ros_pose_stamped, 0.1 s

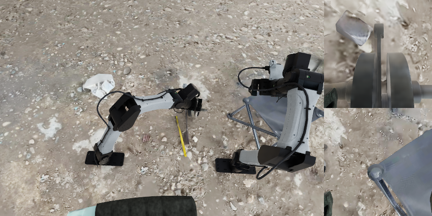R 273 -386 310, 47 1 -88, 0 -100 -1, 98. L 313 -116 77, 36 -46 -81, -28 -88 38, 98. Camera -180 25 936, 48 3 -88, 6 -100 0
right_pose: {position: {x: 0.2730, y: -0.3857, z: 0.3097}, orientation: {x: -0.970, y: 0.003, z: -0.242, w: 0.006}}
right_gripper: {position: 0.0982}
left_pose: {position: {x: 0.3132, y: -0.1165, z: 0.0771}, orientation: {x: 0.947, y: -0.097, z: 0.211, w: 0.223}}
left_gripper: {position: 0.0982}

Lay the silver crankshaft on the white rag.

left_pose: {position: {x: 0.3151, y: -0.1185, z: 0.0761}, orientation: {x: 0.946, y: -0.095, z: 0.213, w: 0.224}}
